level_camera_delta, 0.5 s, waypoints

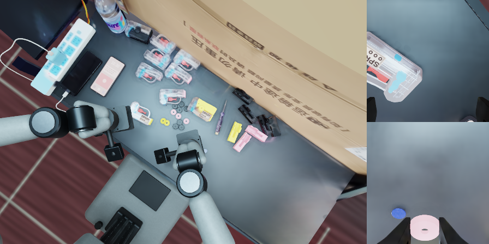R 23 773 -20, 12 99 4, -25 0 97, 18. L -209 710 55, 0 100 1, -98 0 -20, 67. Camera 834, -1 100 8, 100 1 0

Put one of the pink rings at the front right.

R613493380499569499487 L520509531499434500501
